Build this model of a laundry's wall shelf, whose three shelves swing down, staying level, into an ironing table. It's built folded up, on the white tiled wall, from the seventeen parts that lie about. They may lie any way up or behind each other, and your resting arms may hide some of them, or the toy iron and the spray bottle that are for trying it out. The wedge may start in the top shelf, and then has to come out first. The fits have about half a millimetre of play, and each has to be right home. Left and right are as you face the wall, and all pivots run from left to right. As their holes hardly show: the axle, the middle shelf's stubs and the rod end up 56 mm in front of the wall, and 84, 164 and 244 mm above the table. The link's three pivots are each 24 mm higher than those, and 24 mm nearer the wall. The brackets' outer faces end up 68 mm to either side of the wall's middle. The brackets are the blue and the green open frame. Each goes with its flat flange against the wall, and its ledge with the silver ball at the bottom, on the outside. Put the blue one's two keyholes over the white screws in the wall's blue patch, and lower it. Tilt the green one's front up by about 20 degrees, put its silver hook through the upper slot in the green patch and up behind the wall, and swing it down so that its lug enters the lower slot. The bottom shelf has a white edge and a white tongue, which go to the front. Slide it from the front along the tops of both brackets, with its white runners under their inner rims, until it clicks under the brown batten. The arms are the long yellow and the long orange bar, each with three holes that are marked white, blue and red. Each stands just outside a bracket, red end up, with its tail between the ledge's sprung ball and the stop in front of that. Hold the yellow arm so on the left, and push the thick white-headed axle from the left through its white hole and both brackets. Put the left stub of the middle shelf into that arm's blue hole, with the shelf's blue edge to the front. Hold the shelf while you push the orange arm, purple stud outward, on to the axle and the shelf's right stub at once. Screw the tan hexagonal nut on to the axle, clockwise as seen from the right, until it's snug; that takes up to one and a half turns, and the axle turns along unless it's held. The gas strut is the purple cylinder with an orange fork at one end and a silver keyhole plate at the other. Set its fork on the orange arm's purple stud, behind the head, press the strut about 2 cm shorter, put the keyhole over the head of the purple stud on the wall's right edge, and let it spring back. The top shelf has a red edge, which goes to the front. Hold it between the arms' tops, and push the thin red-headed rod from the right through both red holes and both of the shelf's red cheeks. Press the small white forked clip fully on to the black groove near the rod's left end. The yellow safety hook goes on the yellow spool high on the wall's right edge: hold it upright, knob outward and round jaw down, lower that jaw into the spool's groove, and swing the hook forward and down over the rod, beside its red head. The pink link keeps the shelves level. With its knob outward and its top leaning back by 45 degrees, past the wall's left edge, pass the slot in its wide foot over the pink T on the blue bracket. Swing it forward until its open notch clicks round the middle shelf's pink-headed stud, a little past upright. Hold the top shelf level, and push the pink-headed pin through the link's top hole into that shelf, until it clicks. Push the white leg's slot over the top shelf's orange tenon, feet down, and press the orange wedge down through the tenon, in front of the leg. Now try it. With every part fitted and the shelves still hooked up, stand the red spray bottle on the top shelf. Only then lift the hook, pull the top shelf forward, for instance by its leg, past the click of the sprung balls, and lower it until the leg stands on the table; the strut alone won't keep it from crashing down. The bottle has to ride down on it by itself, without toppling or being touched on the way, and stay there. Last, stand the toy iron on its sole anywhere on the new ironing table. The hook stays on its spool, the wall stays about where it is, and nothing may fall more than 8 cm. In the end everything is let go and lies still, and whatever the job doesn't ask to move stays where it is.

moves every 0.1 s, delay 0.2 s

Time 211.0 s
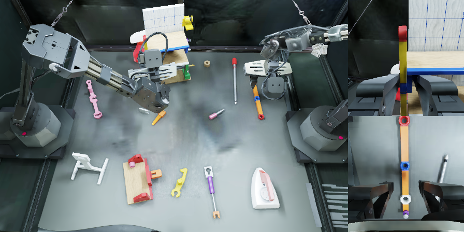C557 R579691402499600500600501500039 L478658418479500598402500479017

hold
R501509500
R501516500
R500517501
R500515502
R500512502
R500511501
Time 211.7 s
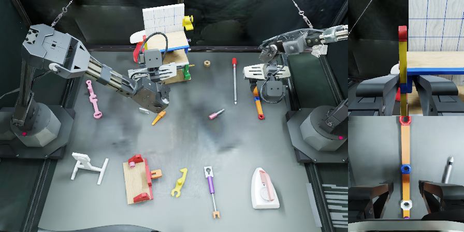C557 R579696402500600499600500500039 L478658418479500598402500479017

R499509501
R500508501
R500508501
R500509501
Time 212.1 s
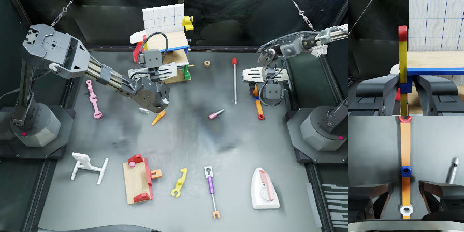C557 R579699402500600499600500500039 L478658418479500598402500479017

R500507501
R500504501
hold
hold
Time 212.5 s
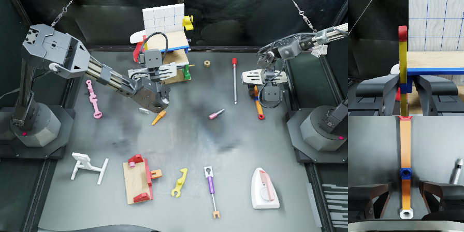C557 R579702402500600499600500500039 L478658418479500598402500479017

hold
R500501500500500501461
R500501500500500501461
R499501500501500501475
R499501500501500500487
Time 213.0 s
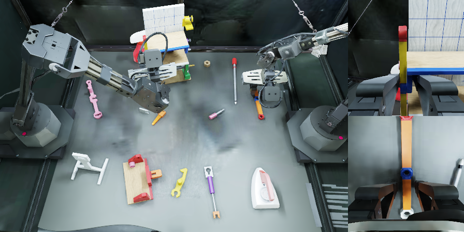C557 R580702402500600499600500500019 L478658418479500598402500479017

R498500500501500501487
R498500501501500501487
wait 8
R498491500
R499482500
R497469500497503503490
R494459502494506507490
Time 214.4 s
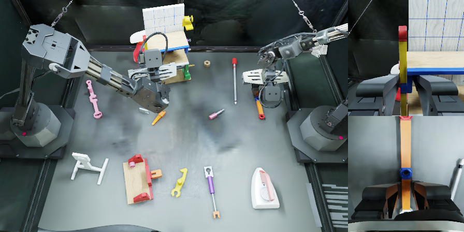C557 R580701402500600499600500500013 L478658418479500598402500479017

R488456506488512512490
R483457508482517516490
R478460510479520519490
R475463510477520521490
